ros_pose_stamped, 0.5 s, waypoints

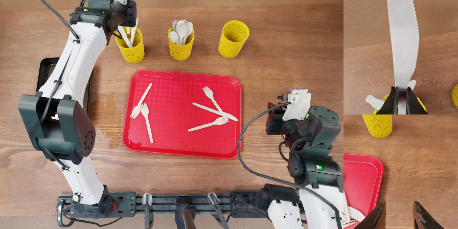R 266 -269 161, 81 0 -59, 0 -100 0, 26. L 572 165 213, 73 -10 -67, -16 -99 -2, 10. Camera 55 30 790, 29 0 -96, -2 -100 -1
right_pose: {position: {x: 0.2656, y: -0.2688, z: 0.1607}, orientation: {x: -0.892, y: 0.001, z: -0.452, w: 0.002}}
right_gripper: {position: 0.0262}
left_pose: {position: {x: 0.5724, y: 0.1652, z: 0.2126}, orientation: {x: 0.911, y: -0.077, z: 0.405, w: 0.023}}
left_gripper: {position: 0.0096}

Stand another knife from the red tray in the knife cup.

right_pose: {position: {x: 0.2659, y: -0.2687, z: 0.1611}, orientation: {x: -0.891, y: -0.006, z: -0.454, w: 0.005}}
right_gripper: {position: 0.0258}
left_pose: {position: {x: 0.5605, y: 0.1695, z: 0.1466}, orientation: {x: 0.919, y: -0.078, z: 0.385, w: 0.023}}
left_gripper: {position: 0.0000}
